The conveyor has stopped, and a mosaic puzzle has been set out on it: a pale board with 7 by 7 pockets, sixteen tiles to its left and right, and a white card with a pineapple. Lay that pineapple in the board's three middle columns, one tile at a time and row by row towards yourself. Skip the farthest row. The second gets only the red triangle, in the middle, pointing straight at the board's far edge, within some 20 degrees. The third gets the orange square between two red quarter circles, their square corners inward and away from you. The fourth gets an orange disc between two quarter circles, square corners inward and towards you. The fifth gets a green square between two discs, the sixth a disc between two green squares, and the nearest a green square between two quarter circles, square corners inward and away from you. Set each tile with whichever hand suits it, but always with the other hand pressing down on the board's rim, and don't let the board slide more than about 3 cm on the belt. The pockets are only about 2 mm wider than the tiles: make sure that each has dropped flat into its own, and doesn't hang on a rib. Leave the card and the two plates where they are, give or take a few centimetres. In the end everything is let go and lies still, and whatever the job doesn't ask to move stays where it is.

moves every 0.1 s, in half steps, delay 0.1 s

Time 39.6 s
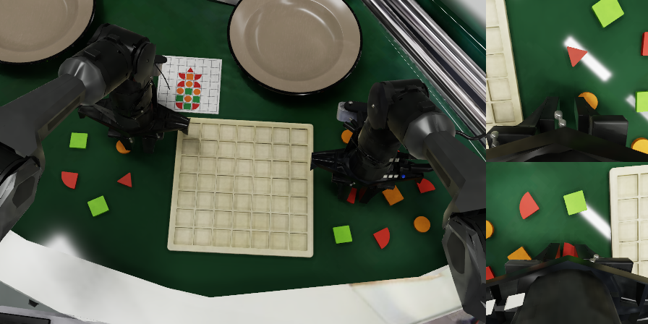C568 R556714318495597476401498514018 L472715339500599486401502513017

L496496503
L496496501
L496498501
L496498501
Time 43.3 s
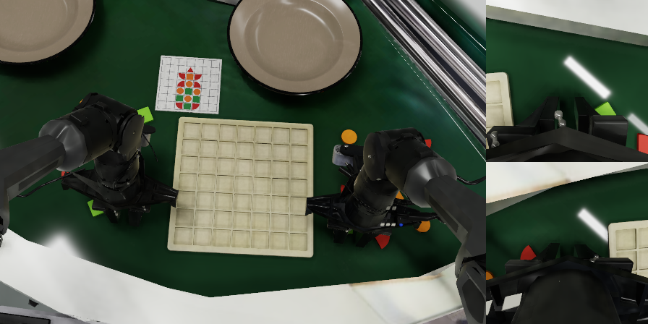C568 R554715302495596474401498514018 L469716310498597475401502513017

R509508539 L499508538494502503500
R509506541 L501508538
R508506541498498500500 L501506540
R508506541 L501506540
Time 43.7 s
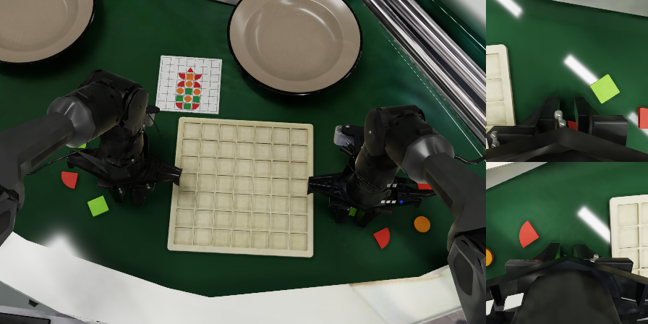C568 R555715310495596474401499514018 L470716318498597475401502514017

R508506541 L499506540500500502500
R508504541 L501506540502500502500
R505504526 L502506542504500501500
R503504510 L502506544506500501500
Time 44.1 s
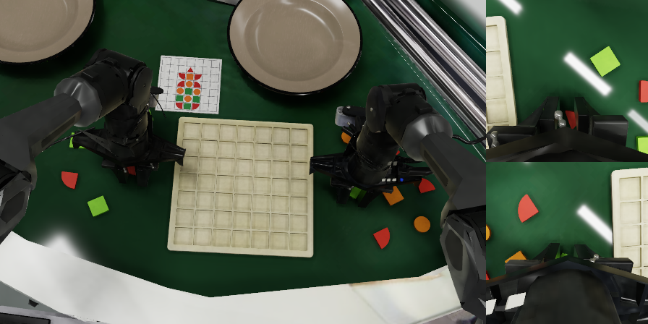C568 R556715318495596474401498513018 L471716326499597476401502514017

R500504498 L499506526
R499504496 L499506524
L501506526502500502500
L502504528504500501500
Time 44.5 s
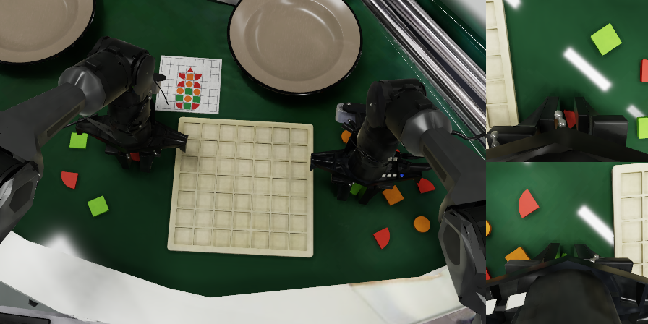C568 R556716318495596473401498513018 L471716332499598479401502514017

L500504516
L498504514
L500504516502500500500
L500504518504500499500
